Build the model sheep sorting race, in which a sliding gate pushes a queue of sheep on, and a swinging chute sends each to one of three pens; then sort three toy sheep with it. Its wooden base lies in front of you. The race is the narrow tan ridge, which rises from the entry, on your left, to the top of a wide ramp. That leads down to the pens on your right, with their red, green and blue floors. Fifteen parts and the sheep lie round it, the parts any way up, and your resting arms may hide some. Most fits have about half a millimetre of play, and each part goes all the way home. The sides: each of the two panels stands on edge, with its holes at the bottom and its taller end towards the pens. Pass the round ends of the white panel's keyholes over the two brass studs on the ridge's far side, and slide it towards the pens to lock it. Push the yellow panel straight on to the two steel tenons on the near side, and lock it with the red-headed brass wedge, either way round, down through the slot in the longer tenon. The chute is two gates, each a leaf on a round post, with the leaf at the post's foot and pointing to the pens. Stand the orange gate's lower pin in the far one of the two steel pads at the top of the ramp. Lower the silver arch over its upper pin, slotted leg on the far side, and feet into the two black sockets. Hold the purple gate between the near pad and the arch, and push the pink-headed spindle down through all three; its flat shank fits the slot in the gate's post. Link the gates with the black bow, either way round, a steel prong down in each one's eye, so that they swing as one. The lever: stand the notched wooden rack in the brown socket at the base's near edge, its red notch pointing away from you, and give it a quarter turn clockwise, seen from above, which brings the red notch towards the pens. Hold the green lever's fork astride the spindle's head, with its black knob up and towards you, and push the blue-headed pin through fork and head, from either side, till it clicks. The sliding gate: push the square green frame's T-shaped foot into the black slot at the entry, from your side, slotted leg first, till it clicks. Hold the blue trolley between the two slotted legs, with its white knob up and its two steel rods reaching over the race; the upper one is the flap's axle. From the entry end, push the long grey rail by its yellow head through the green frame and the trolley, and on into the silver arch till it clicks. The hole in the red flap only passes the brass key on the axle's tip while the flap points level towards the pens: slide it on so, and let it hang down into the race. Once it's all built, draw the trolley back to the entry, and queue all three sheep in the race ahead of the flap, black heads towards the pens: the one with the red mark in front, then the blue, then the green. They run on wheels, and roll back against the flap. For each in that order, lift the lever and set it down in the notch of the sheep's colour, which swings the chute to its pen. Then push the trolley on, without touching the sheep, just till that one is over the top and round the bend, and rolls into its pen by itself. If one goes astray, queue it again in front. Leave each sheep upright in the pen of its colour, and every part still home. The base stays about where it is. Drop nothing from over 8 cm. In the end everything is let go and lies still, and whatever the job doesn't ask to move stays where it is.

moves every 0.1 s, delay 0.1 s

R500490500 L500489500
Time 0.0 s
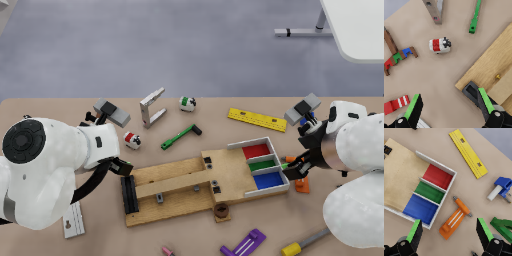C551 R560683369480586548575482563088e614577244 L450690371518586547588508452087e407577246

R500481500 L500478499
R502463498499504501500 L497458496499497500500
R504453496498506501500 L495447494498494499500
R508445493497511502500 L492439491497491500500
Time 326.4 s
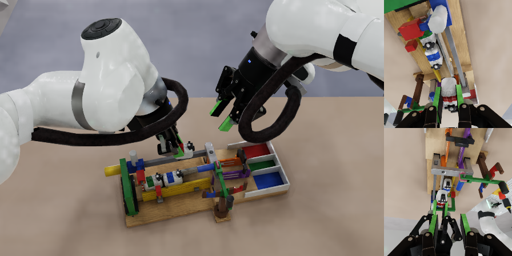C551 R512653371450584478539499408040e602582280 L493675366531595503490500599025e417580264

L510526493500490499490
L503521499
L499514503
L500511502
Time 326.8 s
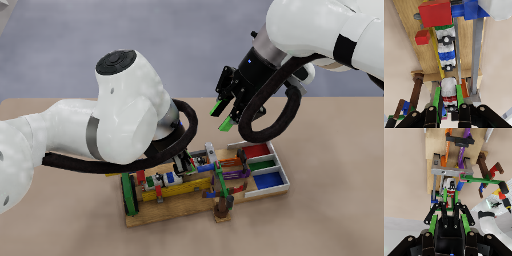C551 R512653371450584478539499408040e602582280 L497685362531595507478500597025e417579263

L501506500
L501502501
hold
hold
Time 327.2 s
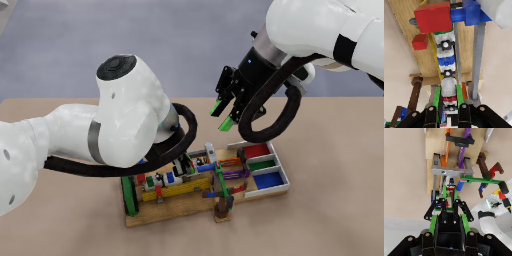C551 R512653371450584478539499408040e602582280 L497686362531595508478500597025e418580265

L501504501499501500490
L501508502498502500490
L500511502
L500510502
L500508500
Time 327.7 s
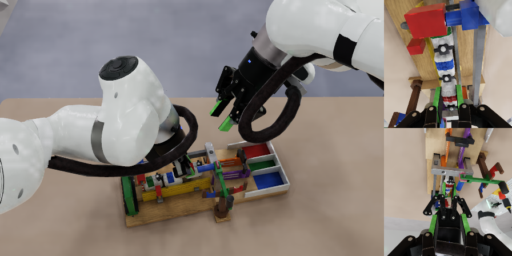C551 R512653371450584478539499408040e602582280 L497690363531595505479501598025e419580266

L501505500
L501505500
L501506500
L501506500
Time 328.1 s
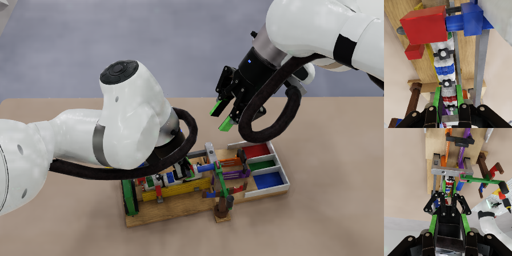C551 R512653371450584478539499408040e602582280 L496692363531595505479501598025e420581267

L501505501
L501504501
L500503500
hold
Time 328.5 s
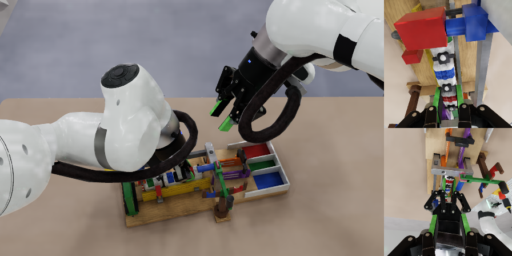C551 R512653371450584478539499408040e602582280 L497693363531595505479501598025e420581268

hold
hold
L500500500500500500514
L500499500500500500514
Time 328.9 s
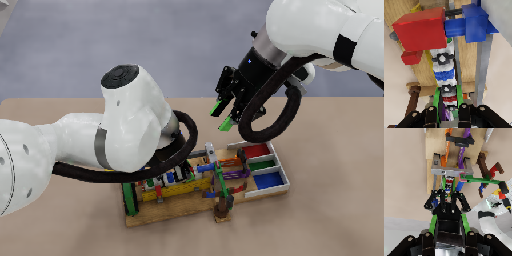C551 R512653371450584478539499408040e602582280 L497693363531595505479501598025e420581268

L499498500500500500514
L499497500500500500507
R500502496505494498500 L497492499
R501503492509487496500 L495487499
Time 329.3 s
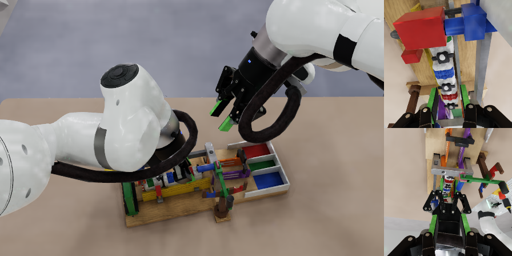C551 R512654370451585478543501410040e602582279 L497692363532595506479501598040e419580267

R503508478515476492500 L489474499501507501500
R506512469519469489500 L485465499501514502500
R508516459522466488500 L475464501501528502500
R508517456523464489500 L468471504502540503500
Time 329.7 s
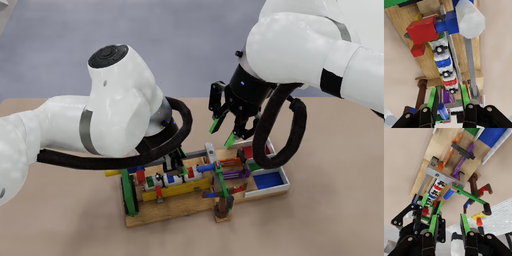C551 R513658359472595486578514439040e601580269 L491679362530595501503498600040e416579264

R510519455523464489495 L464480507502543503500
R509519457523464489495 L466483508502543503500
R508516461523466489495 L467487507502543503495
R508514465522467489500 L465490509503543503495
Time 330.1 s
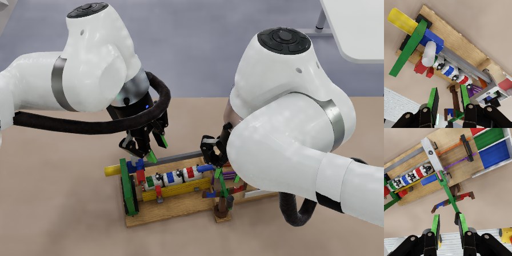C551 R516665342489599506598512487034e601577250 L478673364524596488558496582039e415580265

R505509478517475492500 L469495507503541503500
R504506489511483495500 L472498506502539503500
R502502500505492498500 L482503505501529503500
L489505504501520502500
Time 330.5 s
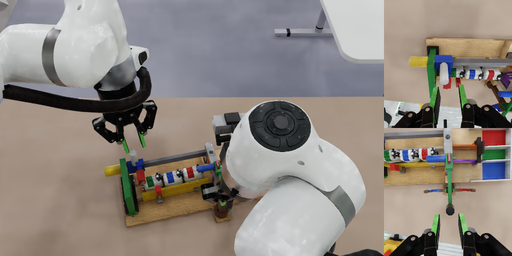C551 R518668334495597525597500522034e604578235 L465671367510598481595496531034e416581269

L496504502501510501500
L498501501
hold
hold
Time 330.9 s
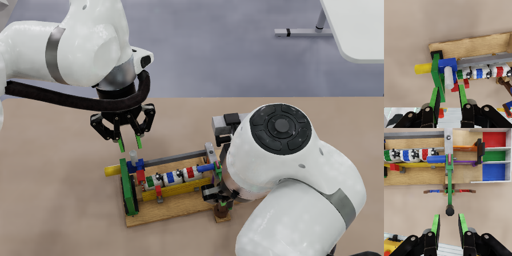C551 R518668334494597525598500522034e604578235 L464672367508598481597496522034e416581270

hold
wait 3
R501506502499501499500 L500507500
R501513504 L501513500
R499517506 L502517499
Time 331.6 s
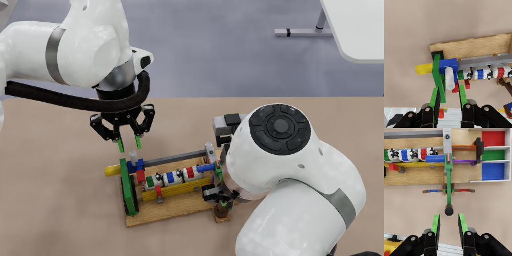C551 R518669334495597525598499521034e604578235 L464673367508598481597497523034e417581270

R498515506 L502514499
R499511504 L502510498
R499508503500501500500 L501508499
R499507503 L502507499
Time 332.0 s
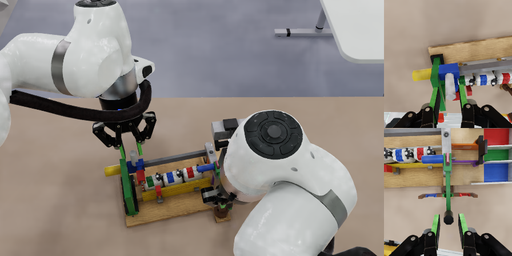C551 R518675336496597524598499520034e602578239 L464679366507598481597497523034e417581271

R498507503 L502506499
R498507503 L502507499
R499508503 L502508499
R499507502 L502506499
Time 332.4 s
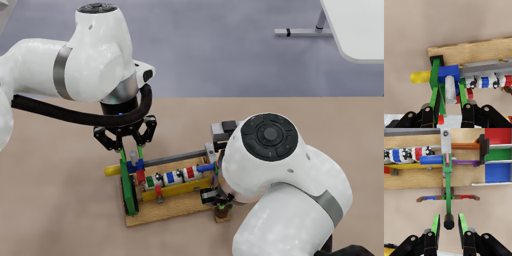C551 R518677336496597524598499520034e602578240 L464681366507598481597497523034e417581271

R499504501500500500466 L502503499499500499489
R499501501500500500466 L502501500499500499489
R500500501500500500468 L501501500500500499492
R500501501500500500478
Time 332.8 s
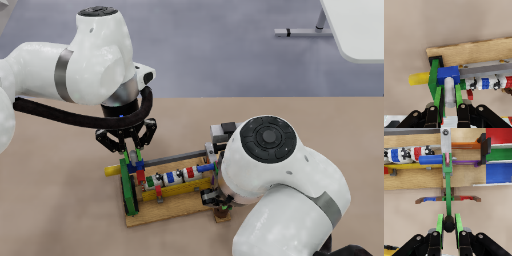C551 R518678336496597524598499520019e601578241 L464682366508598481597497523023e417581272

R500501501500500500483
R500501501500500500483
R500501501500500500483
hold
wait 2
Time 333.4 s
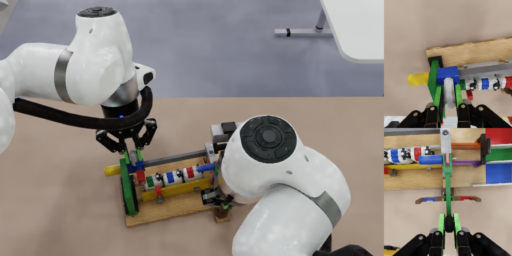C551 R518678337496597524598499520017e601578241 L464682366508598481597496523023e417581271

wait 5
R500496501495500499490
R500490501489500499490
R503487504486495498490
R507487505487490498490
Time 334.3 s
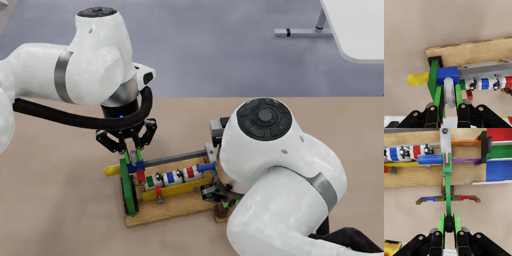C551 R519676337498599512597499523017e601577245 L464682366508598481597496523023e417581271

R513492507493482499490
R517496508498476500490
R517501508502478502490
R514502507504482503490
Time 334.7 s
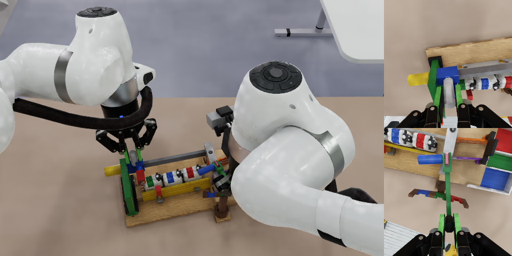C551 R524674340497600505588500548017e602577248 L464682366508598481597496523023e417581271

R508504504506490504490
R503506500507497506490
R500506498508500506490
R501505499507500505490
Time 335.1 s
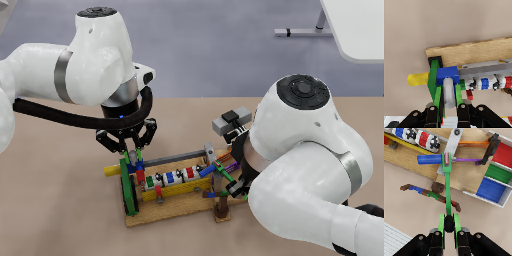C551 R527677341490598514581500559017e604577243 L464682366508598481597496523023e417581271

R500504499506500505490
R500504499505500505490
R500501499503500503490
R499500498
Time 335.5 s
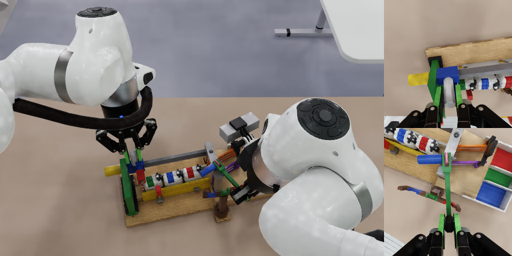C551 R528679341485596521581500558017e606578239 L464682366508598481597496523023e417581271

R499500498
R499500498
R499500498
R499500498
R499500498
R499500498
R499500498
hold
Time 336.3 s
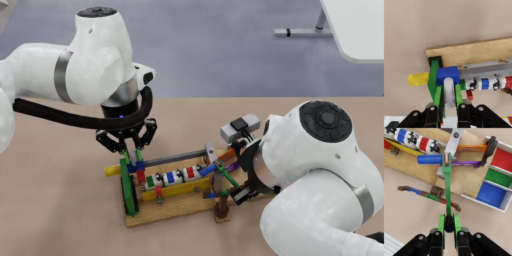C551 R528679341485597521581500558017e606578238 L464682366508598481597496523023e417581271

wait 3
R499500499500500500514 L503500501
R499500499500500500509 L507500502
R499500499500500500509 L512500503
R500498502 L515500504
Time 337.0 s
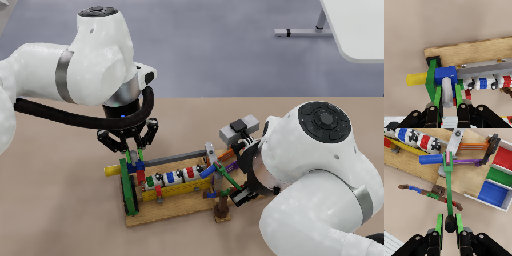C551 R527679340485597520581500559024e606578238 L466682366509598481597496523023e418582272

R500497503 L516500504
R501498501 L516500504
R500498501 L516500504
R500498501 L516501504
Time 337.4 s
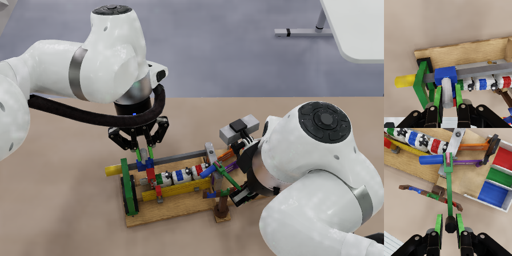C551 R527679341485597521581500559025e606578238 L472682367508598481597496522023e420583274

R500498501 L510500503
R500498501 L508500502
R500498501 L508500502
L510500502
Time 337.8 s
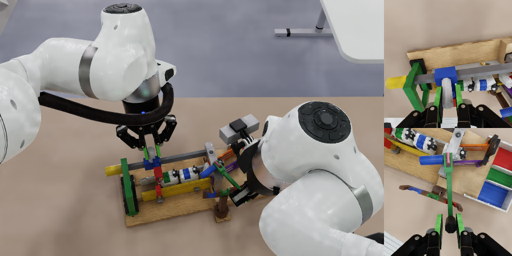C551 R527679341485597521581500559025e606578238 L475682368508598481597496523023e421584276

L509500502
L506500502
L507500502
L508500502
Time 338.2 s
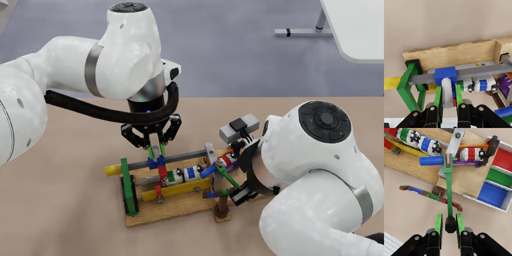C551 R527679341485597521581500558025e606578238 L478682369509598481597496523023e423584277

L507501502
L505500501
L503500500
L501500500
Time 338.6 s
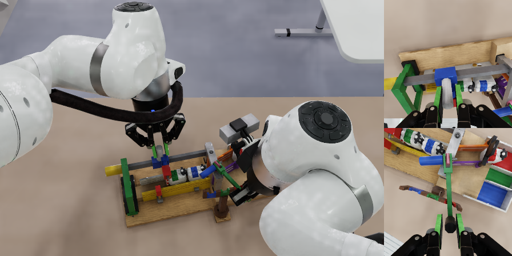C551 R527679341485597521581500558025e606578238 L480682370508598481597496523023e423585278

hold
hold
hold
hold
